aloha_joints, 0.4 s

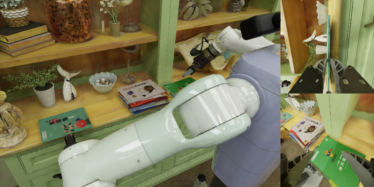R joints -44 -29 46 -84 52 55 33, 562 -252 121, 46 45 -76, 56 -81 -15, 78. L joints 57 -28 5 -66 0 2 59, 522 436 8, 100 -4 -1, -1 0 -100, 5. Camera -216 481 677, 72 -41 -56, -49 -87 0
[0.992, -0.487, 0.092, -1.148, 0.005, 0.033, 1.023, 0.06, -0.764, -0.513, 0.796, -1.461, 0.899, 0.962, 0.581, 1.00]

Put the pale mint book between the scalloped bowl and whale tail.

[0.988, -0.487, 0.091, -1.149, 0.005, 0.035, 1.026, 0.00, -0.764, -0.513, 0.796, -1.461, 0.899, 0.962, 0.581, 1.00]
